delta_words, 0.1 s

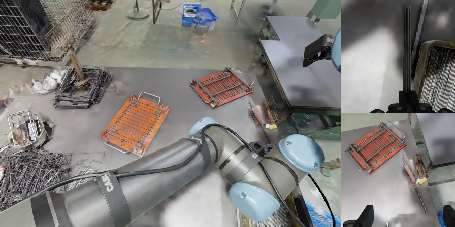R 394 283 362, 11 88 46, 97 0 -24, 88. L 253 627 148, -1 100 3, 100 1 9, 9. Camera 768, 0 80 60, 100 0 0

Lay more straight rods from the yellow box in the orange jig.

R right 0 tipaway 0 L left 67 down 6 away 47 ccw 9 close 9
